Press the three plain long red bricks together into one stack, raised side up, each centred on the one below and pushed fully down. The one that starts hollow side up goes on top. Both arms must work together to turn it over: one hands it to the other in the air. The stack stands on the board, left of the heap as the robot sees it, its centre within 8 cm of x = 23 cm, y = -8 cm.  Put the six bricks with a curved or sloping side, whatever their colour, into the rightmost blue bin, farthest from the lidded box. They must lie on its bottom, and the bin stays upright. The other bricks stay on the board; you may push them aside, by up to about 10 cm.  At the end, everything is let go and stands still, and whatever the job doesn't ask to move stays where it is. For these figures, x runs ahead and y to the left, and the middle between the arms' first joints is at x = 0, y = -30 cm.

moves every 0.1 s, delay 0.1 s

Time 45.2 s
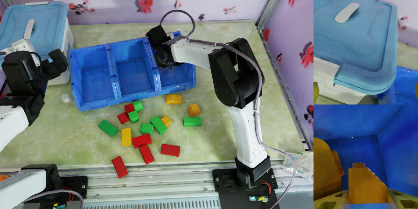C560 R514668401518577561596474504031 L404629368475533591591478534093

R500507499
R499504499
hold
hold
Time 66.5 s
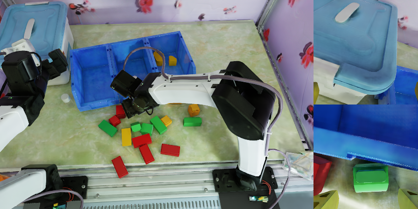C560 R479671345482591537589499546054 L404629368475533591591478534093

R499510510503502501500
R501510508
R502510506
R503510505
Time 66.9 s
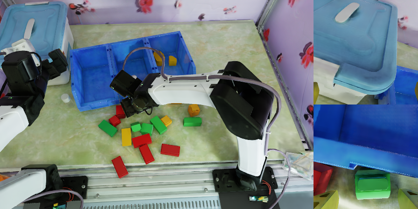C560 R478671346481590539589499546054 L404629368475533591591478534093

R503509505
R503509505
R503508504
R503505503
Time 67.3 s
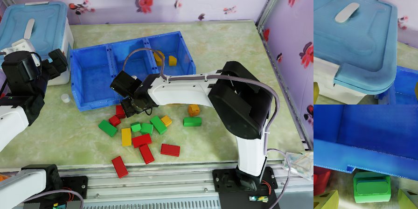C560 R478673347482590539589498545054 L404629368475533591591478534093

R501502502
hold
hold
hold
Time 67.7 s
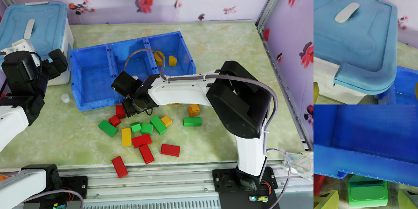C560 R478674347482590540590498544054 L404629368475533591591478534093

hold
R501500500500500500460
R501500500500500500460
R500493497500500500467
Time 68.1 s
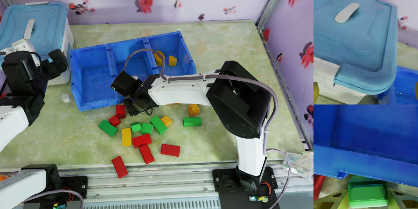C560 R478674347482590540590498544033 L404629368475533591591478534093

R500486495500500500470
R503473492500500500470
R506461489500499500470
R520446491500502499490
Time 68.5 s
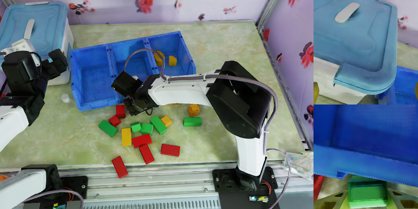C560 R479674347483590539590497544031 L404629368475533591591478534093

R529433495500505500490
R538427502501508499490
R546428508501511498490
R547440512500511496490
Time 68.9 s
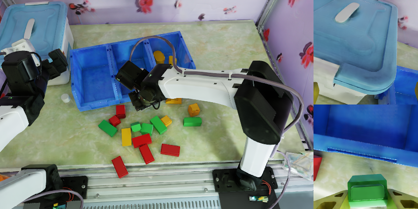C560 R489657348487590540592496540031 L404629368475533591591478534093

R544451511499510495490
R539459512499508495490
R536462514500506495490
R533464518501505495490
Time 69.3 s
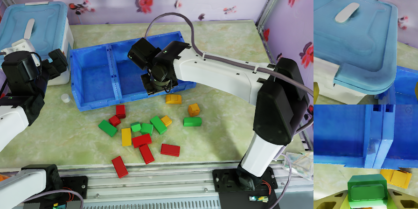C560 R499649354495591541595492530031 L404629368475533591591478534093

R531465522502505495490
R527471525502504495490
R525479527501504493490
R521490529500503492490
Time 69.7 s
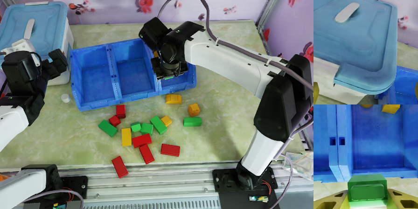C560 R508640365501590544597488521031 L404629368475533591591478534093

R518496530500503491490
R515498532501503492490
R513497534502503492490
R510497535503503493490
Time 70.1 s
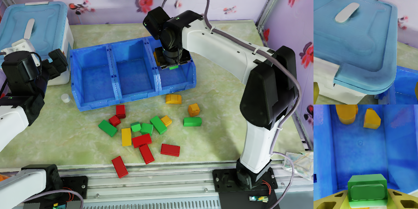C560 R512642375509589544597482516031 L404629368475533591591478534093

R508498532503503493490
R506497520502502494490
R505497516501501494490
R504496514501501495490
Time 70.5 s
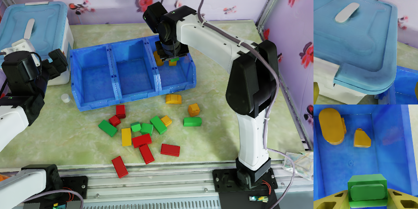C560 R513645385515587546596477512031 L404629368475533591591478534093

R503496515502501496490
R504498512501501496490
R504498510501501497490
R502496509
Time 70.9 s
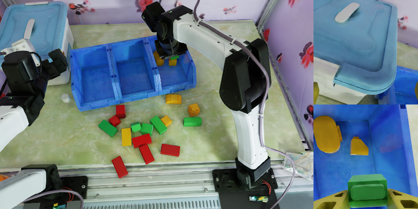C560 R514648390519586547596473510031 L404629368475533591591478534093

R502495508
R500495508
R500496509
R499496508
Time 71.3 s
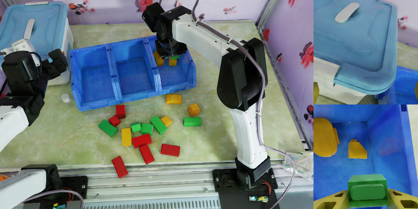C560 R514649391520586546595472510031 L404629368475533591591478534093

R499494507
R498492507
R497490506
R497490506
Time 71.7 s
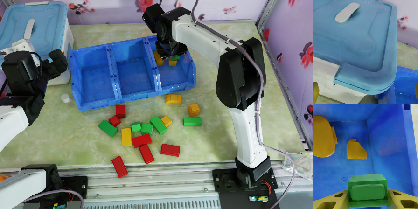C560 R515650392521586546595471510031 L404629368475533591591478534093

R497490506
R497490506
R498491504
R499495502
hold
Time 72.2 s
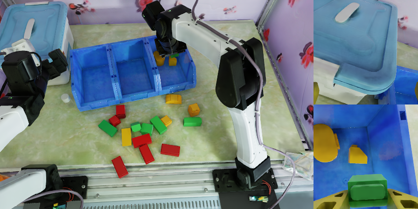C560 R514648393520585548596472510031 L404629368475533591591478534093

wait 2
R501501498
R501501498
R501501498
R501501498
R501501498
R501501498
R501501498
R501510499
R501518499498500500490
R502530499498501500490
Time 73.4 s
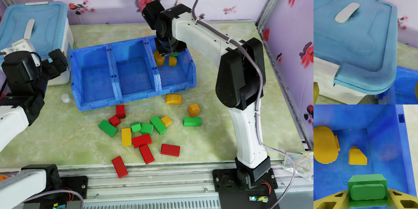C560 R514648394520585548596472510031 L404629368475533591591478534093

R502539500498501501490
R501542503
R500538506501501503490
R497527507502501504490
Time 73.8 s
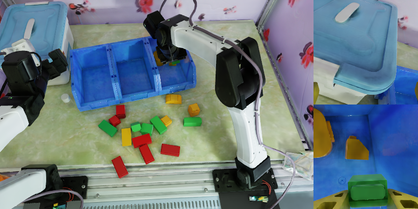C560 R516658392522587545595470510031 L404629368475533591591478534093

R496522507503501504490
R495519507502500504490
R497521505501500503490
R498521503
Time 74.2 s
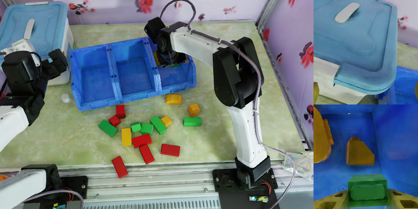C560 R516664394521586546595471509031 L404629368475533591591478534093

R498520502
R498518502
R498516502
R498516501
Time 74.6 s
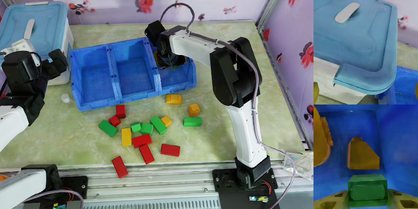C560 R515667394521586547595471509031 L404629368475533591591478534093

R499517500
R499515500
R499513500
R499510500
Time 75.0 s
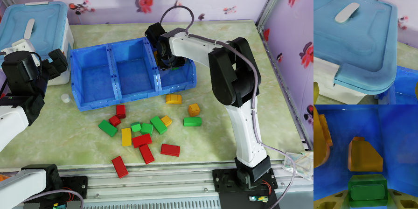C560 R516669395521586547595471509031 L404629368475533591591478534093

R499509499
R499509499
R499509499
R499508499
